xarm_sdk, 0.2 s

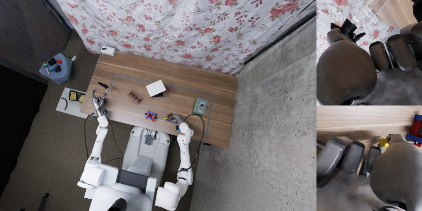R 455 -126 34, -32 70 -64, -76 22 62, 13, tips -24 -159 231, -23 -179 231, 0 -139 141, 17 -145 132, 34 -150 121. L 531 502 132, 96 -20 -20, 19 98 -8, 83, tips -53 123 236, -54 222 233, -8 139 139, 10 147 132, 30 150 125. Camera 310 -83 1305, 19 5 -98, 25 -97 0
right.set_servo_cartesian([455.5, -126.4, 34.0, 136.0, 27.4, -129.9])
right.set_gripper_position(115)
right.move_thumb(-23.9, -158.7, 231.1)
right.move_index(-22.6, -179.2, 230.7)
right.move_middle(-0.3, -138.9, 141.4)
right.move_ring(17.4, -144.6, 131.6)
right.move_little(34.0, -149.8, 121.2)
left.set_servo_cartesian([531.5, 501.6, 132.4, -157.2, 77.7, -168.5])
left.set_gripper_position(728)
left.move_thumb(-53.0, 123.3, 235.5)
left.move_index(-53.9, 222.2, 232.9)
left.move_middle(-8.4, 139.1, 139.3)
left.move_ring(9.9, 146.7, 132.5)
left.move_little(30.1, 149.7, 124.9)

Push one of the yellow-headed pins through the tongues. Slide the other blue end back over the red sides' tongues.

right.set_servo_cartesian([455.2, -117.6, 33.6, 135.9, 27.4, -130.1])
right.set_gripper_position(0)
right.move_thumb(-23.9, -158.6, 231.1)
right.move_middle(-0.3, -139.0, 141.4)
left.set_servo_cartesian([531.5, 501.5, 132.4, -157.1, 77.7, -168.4])
left.set_gripper_position(747)
left.move_thumb(-52.9, 123.5, 235.6)
left.move_index(-53.7, 221.8, 233.0)
left.move_middle(-8.4, 139.1, 139.4)
